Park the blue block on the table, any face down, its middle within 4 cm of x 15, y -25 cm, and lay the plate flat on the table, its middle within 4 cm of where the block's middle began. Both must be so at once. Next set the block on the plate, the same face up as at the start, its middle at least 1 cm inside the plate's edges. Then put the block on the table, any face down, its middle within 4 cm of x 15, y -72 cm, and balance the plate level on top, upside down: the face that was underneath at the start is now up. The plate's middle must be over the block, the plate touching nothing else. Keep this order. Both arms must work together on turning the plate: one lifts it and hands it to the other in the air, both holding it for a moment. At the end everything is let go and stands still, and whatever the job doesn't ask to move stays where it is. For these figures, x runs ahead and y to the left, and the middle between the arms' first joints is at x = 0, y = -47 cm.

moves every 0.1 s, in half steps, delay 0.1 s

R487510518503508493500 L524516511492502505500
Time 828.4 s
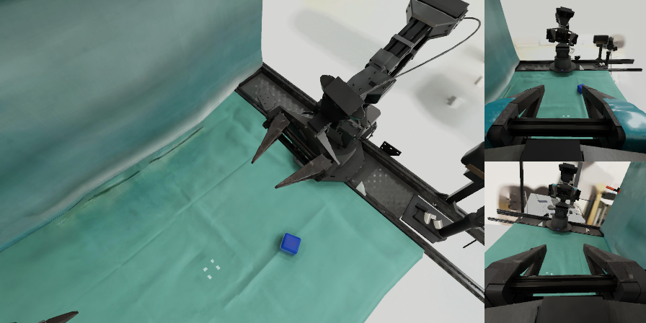C562 R511599300427500432433481572056 L451595243575502566566501425057

R475518535504518488500 L547530522484506508500
R463522550505524485500 L564534530479508508500
R475512535502518489500 L548510519489506505500
R478510536502516489500 L550508518489506505500
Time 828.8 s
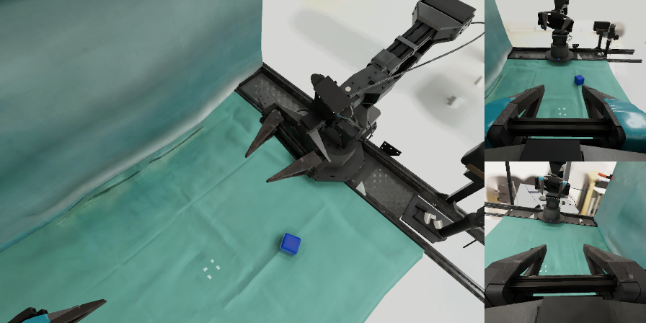C562 R508603305421507439439484577056 L457603247576514564565497424057

R475512539501518487500 L560514523485506507500
R469514551502524485500 L573522525482508509500
R476502537502518492500 L552510514489506505500
R479500537500518493500 L552510514489504505500
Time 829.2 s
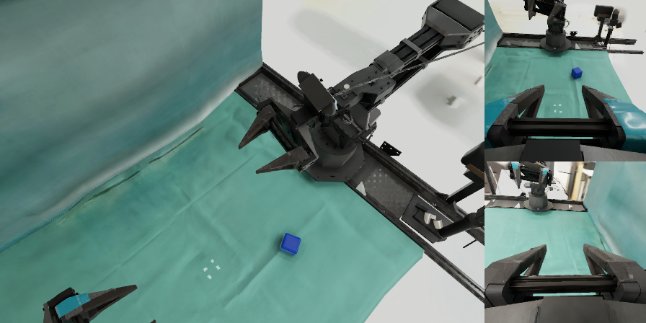C562 R503608313415518450448487584056 L467610252576527560563493423057

R478502540499520491500 L561514521485504507500
R474506552499526487500 L573522525481504507500
R480498536499518491500 L552508514489504505500
R482498535498518489500 L553508516492504505500
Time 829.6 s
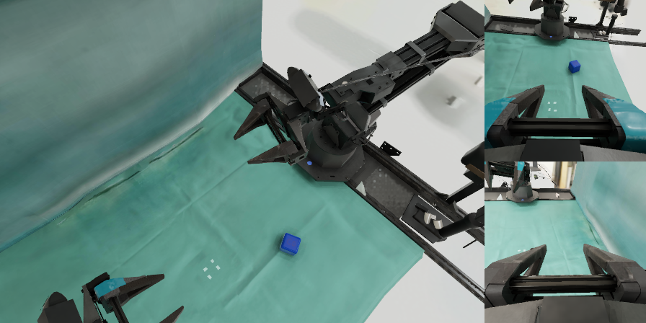C562 R500611321412525461457489590056 L475616256574537556564488424057

R481504541498520489500 L562510519488504508500
R478510555499526487500 L574518524485502510500
R484502539497518492500 L554506513492502505500
R486500537496518490500 L554504513492502505500
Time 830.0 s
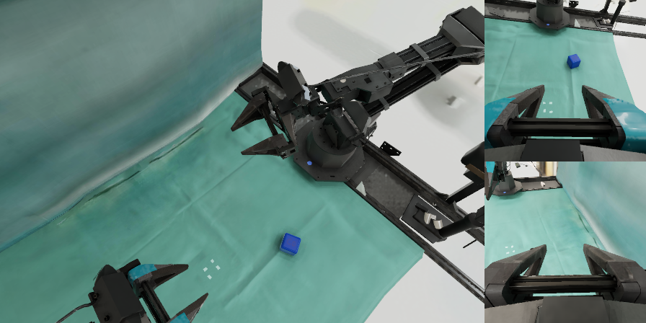C562 R498615328410532471467492594056 L484622261571548552565486425057

R486502542498520489500 L562508519490498506500
R485508555496526486500 L574516524487498509500
R487500539497520492500 L555502512493500504500
R490500537497518492500 L555500515496498505500
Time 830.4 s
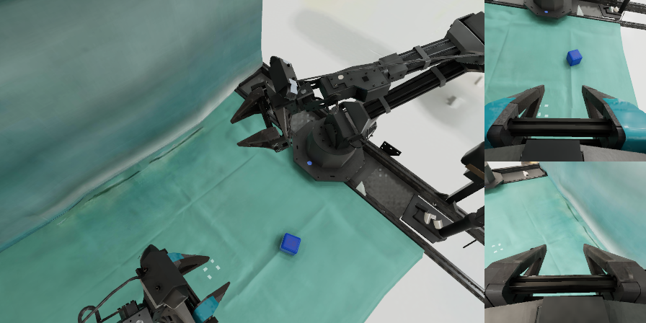C562 R497618335410539480477495597056 L492627265566556550567485427057

R491502541499520491500 L562502519495496508500
R490506554497526488500 L574510524495494510500
R490502540499518491500 L555496512499498506500
R493500540497518492500 L556496514500496507500
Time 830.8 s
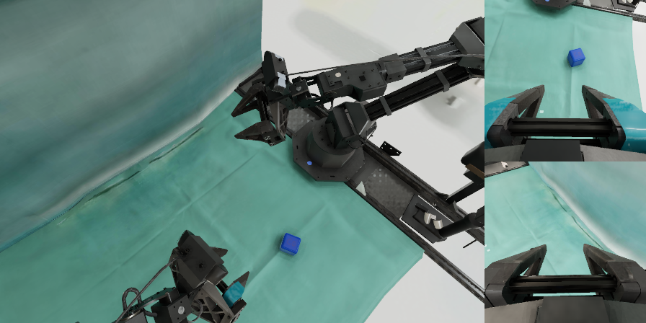C562 R496621342412546491488498599056 L500634269560564549571486432057

R495502544497522492500 L565498520500492507500
R497508554497526488500 L574506524496490509500
R496500538500518493500 L555490512500496504500
R497500540498518494500 L556488514502492503500
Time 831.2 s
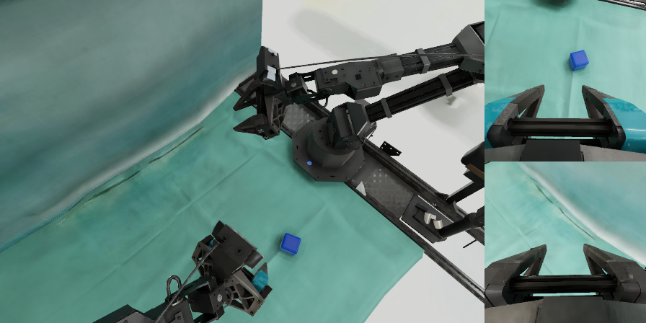C562 R496624349415553501501500600056 L509640274551570550576490436057

R499504543497520492500 L565490520502486503500
R500508555495526489500 L577500524503484505500
R499500539497518492500 L559484510504492502500
R500500538496518493500 L558484513506488501500
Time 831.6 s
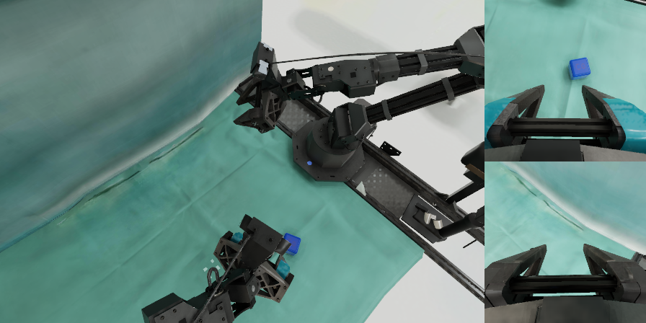C562 R497628358420560511514501599056 L518647279541574553583495444057

R505504544495522492500 L566486522508482502500
R507508555494526490500 L574492524509478504500
R511512562494530487500 L579492523513474501500
R516514566493534485500 L581488522513470499500
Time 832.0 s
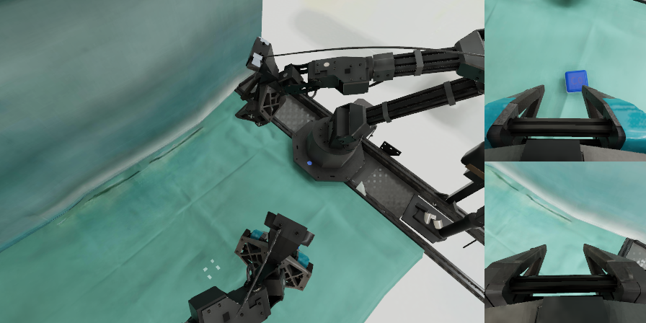C562 R500631365428566519528503596056 L527654284528575560590501456057

R511508550495526489500 L563476517512476497500
R516510554494528490500 L540458503510488494500
R521514563492534488500 L523444499508496490500
R515506550495526492500 L518440498506500491500
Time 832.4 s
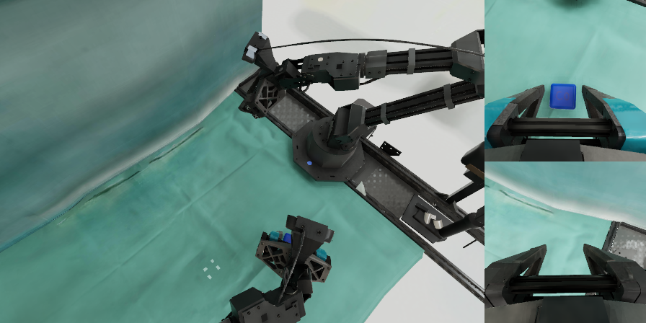C562 R504636375439574528546504589056 L533658286520574565594504466057

R518508550494528490500 L515442498506500491500
R524512556492532488500 L516444495506502491500
R536520567490540485500 L517444496506502491500
R543520570490542485500 L516446495504502491500
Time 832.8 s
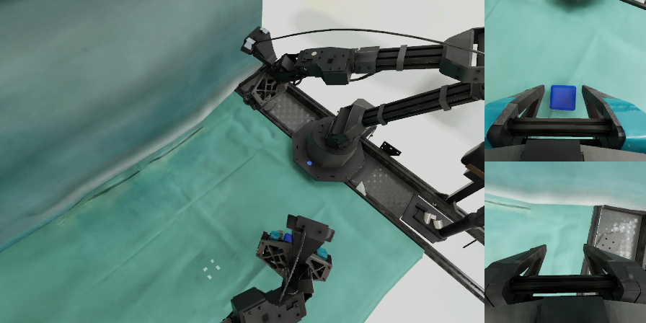C562 R509641384452581534562504578056 L533658287520573565594504467057

R545520566489540486500 L514450496504502491500
R547520562489540486500 L508460497503500493500
R530510543493528493500 L503474501
R525506536494524494500 L502488499
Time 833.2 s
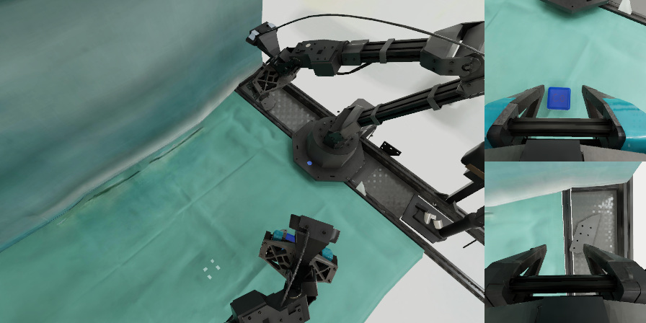C562 R517646392467587536577503563056 L535652286522571566594502466057

R527506535496522493500
R532508539495526492500
R520502528497518495500
R515498524498514497500
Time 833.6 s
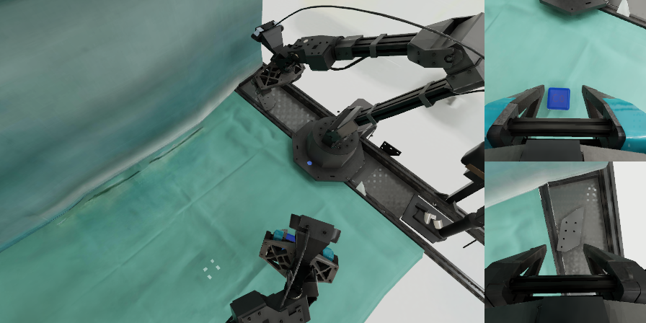C562 R523649397478591535586501551056 L535652286523571567594502466057

R514496522499512498500
R516498521499514498500
R512498519499512498500
R510496520499510498500
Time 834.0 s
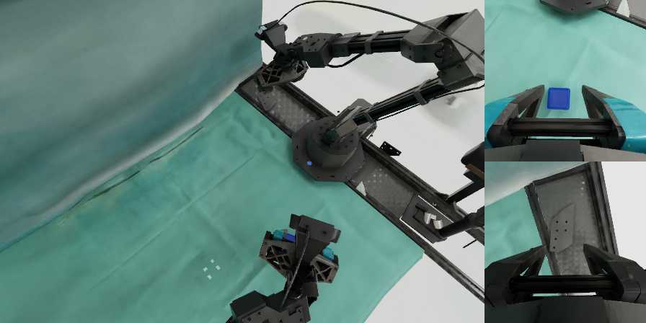C562 R526651399483592534589500545056 L535651286523571567594502466057

R509496518499510498500
R510494520500510500500
R509494518500510500500
R505492516503506501500
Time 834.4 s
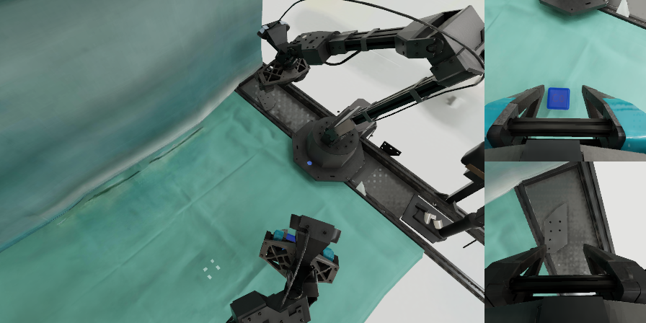C562 R528652401486594532592500540056 L535651286523571567594502466057

R499490510
R496490509
R496490509
R495490508
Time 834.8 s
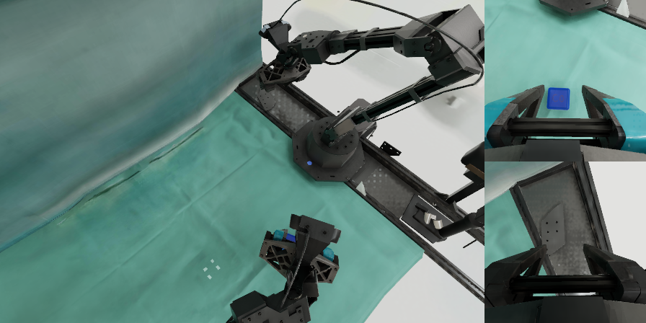C562 R529652401487594533592499539056 L535651286523571567594502466057

R495488508
R497490507
R496492505
R498494504
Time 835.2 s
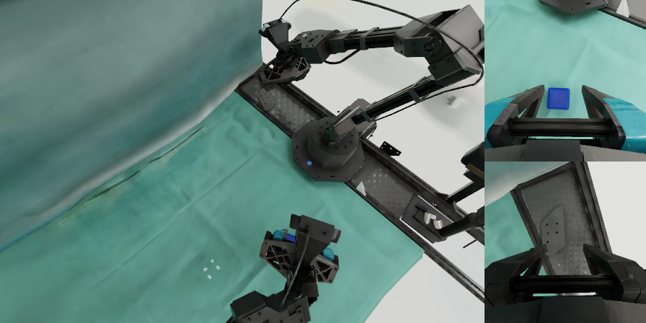C562 R528652402486593534592499539056 L535651286523571567594502466057

R499496503
hold
hold
hold
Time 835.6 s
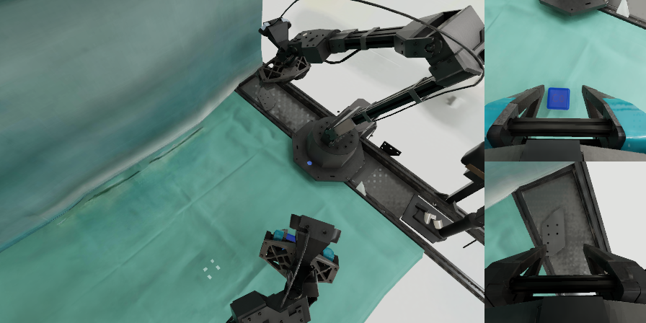C562 R528651402486593534592499539056 L535651286523571567594502466057

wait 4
R481524503 L494510494500504500500
R462544508 L485516491500508500500
R454550506 L482522487501510502500
R466552503 L487536494499506503500
R481550500 L490546499
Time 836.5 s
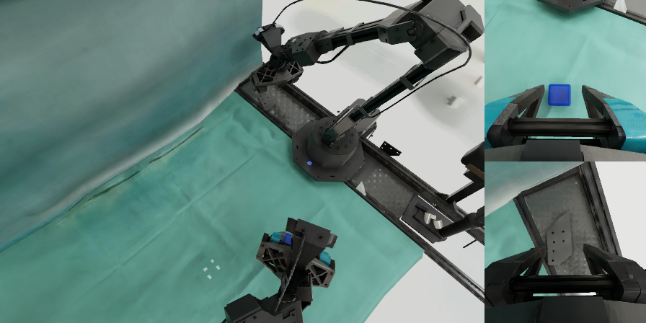C562 R523658404486593535593500537056 L534653284526570566593501462057

R492546498 L491552501
R499536491 L491548501
R503524486498496497500 L491552501
R506516487496496498500 L488560500497500507500
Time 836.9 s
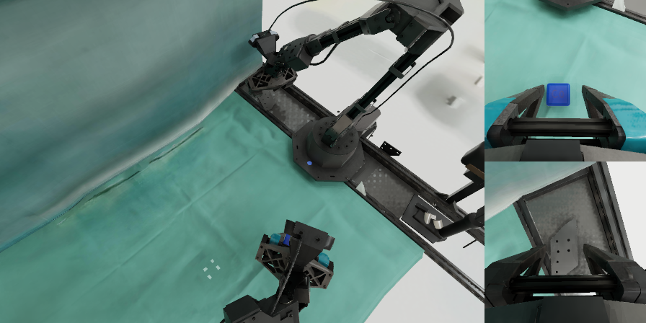C562 R521663405485592536593500538056 L535654284528569566592499462057

R506512487 L488564500497500507500
R506512487 L488566500498500508500
R507512488 L487566501498500508500
R506508491 L486566500496500509500
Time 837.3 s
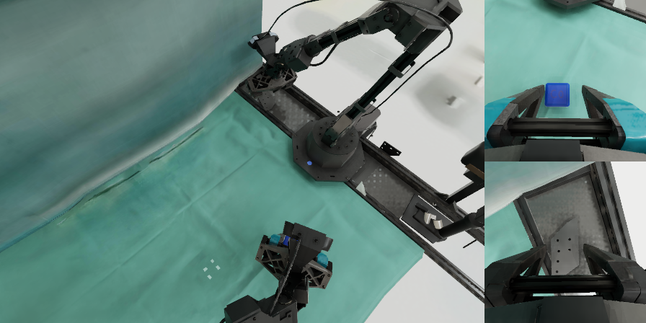C562 R521664405485593535592500539056 L535657284529569567592499462057

R504506495 L487566499496500509500
R502504496 L486560500496500509500
L487552499495500508500
L487548499495500508500
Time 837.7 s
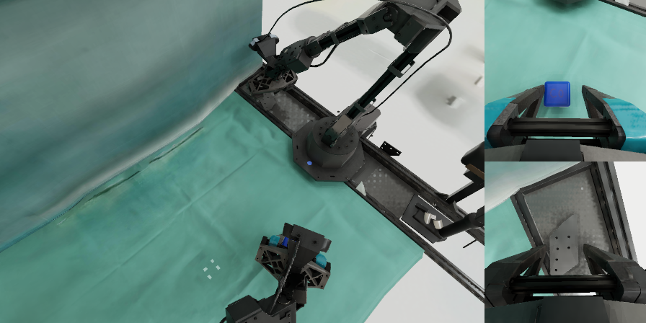C562 R522664404486593534592500539056 L535659284529569567592499462057

L486548500495500508500
L486548500495498508500
L487546499497500507500
L488538500497500507500
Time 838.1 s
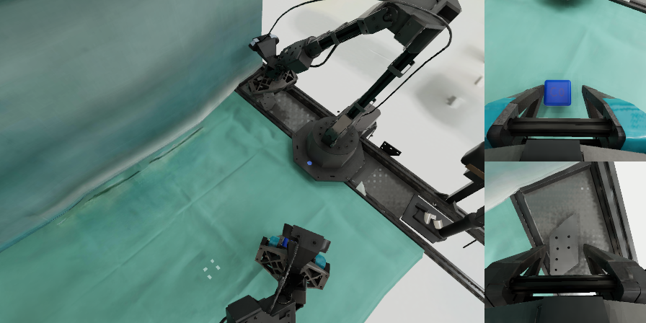C562 R522664404486593534592500539056 L534662284528570566592500461057

L492522503
L495510503
L496504505
hold
